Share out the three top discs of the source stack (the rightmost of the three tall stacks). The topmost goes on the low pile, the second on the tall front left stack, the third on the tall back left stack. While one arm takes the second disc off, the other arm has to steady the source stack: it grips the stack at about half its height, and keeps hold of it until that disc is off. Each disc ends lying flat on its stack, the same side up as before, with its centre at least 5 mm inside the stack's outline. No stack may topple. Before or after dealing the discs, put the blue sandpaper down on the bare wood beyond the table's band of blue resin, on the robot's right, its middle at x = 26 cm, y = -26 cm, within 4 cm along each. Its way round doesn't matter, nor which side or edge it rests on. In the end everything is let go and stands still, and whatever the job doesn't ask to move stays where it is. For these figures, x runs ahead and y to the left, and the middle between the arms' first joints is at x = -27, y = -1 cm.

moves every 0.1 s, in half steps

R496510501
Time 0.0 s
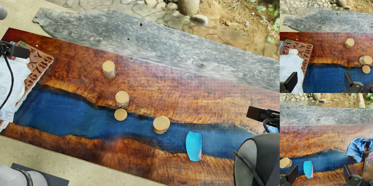C565 R583651306510589545596503472089e524604168 L413651356515589543596497471090e383605209

R494520500496498501500
R484546501492496501500
R475570502490496501500
R468590504485494500500
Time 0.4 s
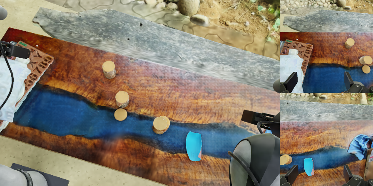C565 R580658305508591541596503474089e524604169 L413651356515589543596497471090e383605209

R464602507485494500500
R463608510484494501500
R461608510484494501500
R461608510484494501500
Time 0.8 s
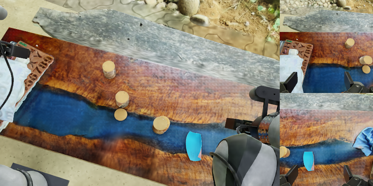C565 R575674305506594534597502478089e527600172 L413651356515589543596497471090e383605209

R459606511484494501500
R459606511484494501500
R459606509482496504500
R459608509482496504500
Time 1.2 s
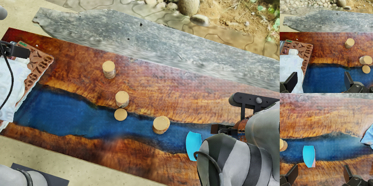C565 R570690305505597525598500482089e530594179 L413651356515589543596497471090e383605209

R459608511482496504500
R457610511482496504500
R456610512483496505500
R455612510483496505500
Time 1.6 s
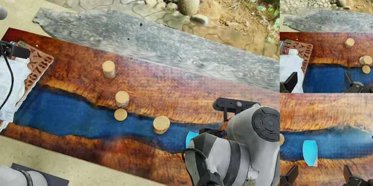C565 R565705305504598517599499485089e535585192 L413651356515589543596497471090e383605209

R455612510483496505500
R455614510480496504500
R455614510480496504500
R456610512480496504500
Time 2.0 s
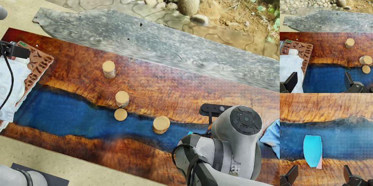C565 R559722304502600508599499489089e540579212 L413651356515589543596497471090e383605209

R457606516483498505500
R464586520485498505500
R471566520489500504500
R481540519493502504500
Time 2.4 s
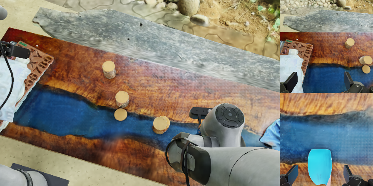C565 R555734304501600501600499492089e544578232 L413651356515589543596497471090e383605209

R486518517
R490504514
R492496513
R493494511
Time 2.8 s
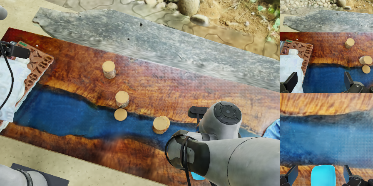C565 R554736305500600499600500491089e545578237 L413651356515589543596497471090e383605209

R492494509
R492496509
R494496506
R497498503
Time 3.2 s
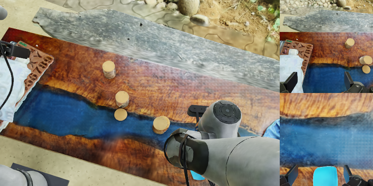C565 R553736307499600500600501490089e545578237 L413651356515589543596497471090e383605209

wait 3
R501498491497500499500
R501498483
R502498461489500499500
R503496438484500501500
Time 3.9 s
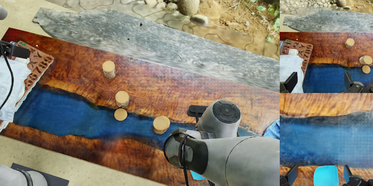C565 R553736305499600498600501490089e544578236 L413651356515589543596497471090e383605209

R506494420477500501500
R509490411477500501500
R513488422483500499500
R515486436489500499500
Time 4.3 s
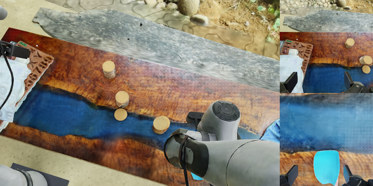C565 R552737296497599487599501490089e544578234 L413651356515589543596497471090e383605209

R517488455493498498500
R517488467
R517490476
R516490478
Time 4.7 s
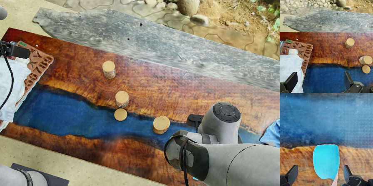C565 R552736294497599485599501490089e544578232 L413651356515589543596497471090e383605209

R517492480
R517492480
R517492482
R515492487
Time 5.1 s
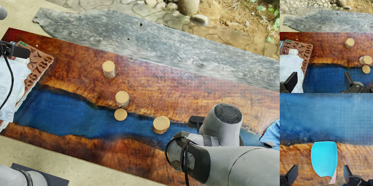C565 R553736292498599484599501489089e544577231 L413651356515589543596497471090e383605209

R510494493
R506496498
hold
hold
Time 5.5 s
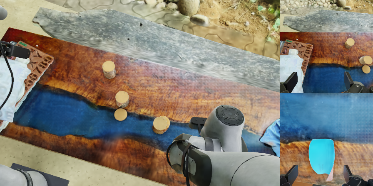C565 R554735291499599485600500491089e543577228 L413651356515589543596497471090e383605209

R499504503
R499504503
R499504503
R499504503
R499504503
R499504503
R499504503
R499504503
R499514503
R499526504500498500500
R500542506
R500556506
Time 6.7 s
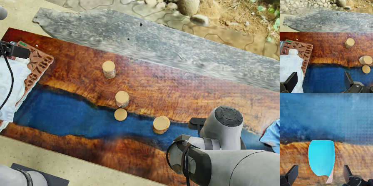C565 R554737291499599485600500492089e544578231 L413651356515589543596497471090e383605209

R499554504
R501548502
R502532506
R501516510
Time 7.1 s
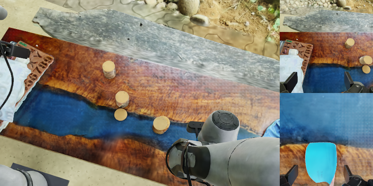C565 R554743290499599484600500493089e546579240 L413651356515589543596497471090e383605209

R502506512
R502502514
R502502512
R501502510
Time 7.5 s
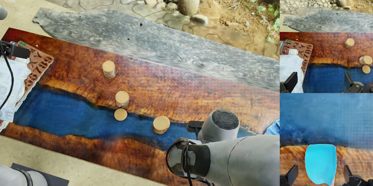C565 R554743290499599484600500493089e546579241 L413651356515589543596497471090e383605209

R502502508
R501504504
R499504503
R498504501
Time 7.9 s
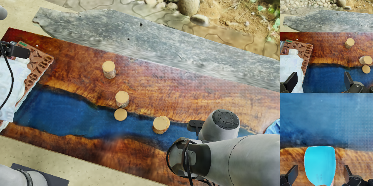C565 R555743291499599485600500492089e546579241 L413651356515589543596497471090e383605209

hold
hold
hold
hold
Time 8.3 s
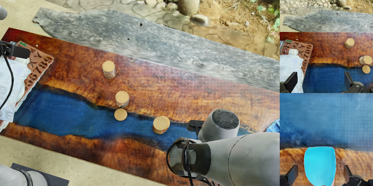C565 R554744291499599485600500492089e546579242 L413651356515589543596497471090e383605209

hold
hold
R498498501502500499460
R498498501502500499460
R498498501500500500460
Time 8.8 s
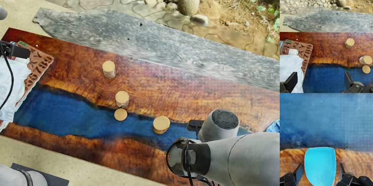C565 R554744292499599485600500492064e546579242 L413651356515589543596497471090e383605209

R499498498500500500464
R499498498500500500478
R499498498500500500479
R499490498500500500480
R499480498500500500480
R502452512
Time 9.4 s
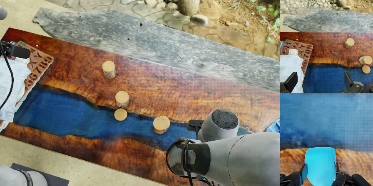C565 R554743292499599485600500492055e546579241 L413651356515589543596497471090e383605209

R504426526
R510398558
R513382582504500501490
R516380602507500502490
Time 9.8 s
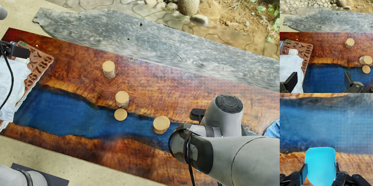C565 R556735298500599484600499492055e545578235 L413651356515589543596497471090e383605209

R514388611507500502490
R518418629511498503490
R520444643513498502490
R524476654514498504490
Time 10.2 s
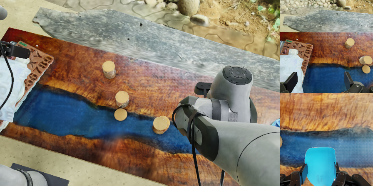C565 R559718319501600493600498491055e544578233 L413651356515589543596497471090e383605209

R526504662511498503490
R530540659508498504490
R530568652505498503490
R529592638
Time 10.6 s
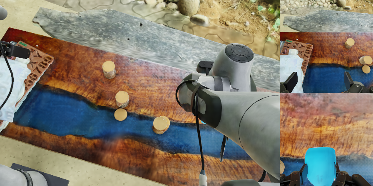C565 R562719338501600500600499491055e547580245 L413651356515589543596497471090e383605209

R527604626501498502490
R524602610
R522594596
R517576568
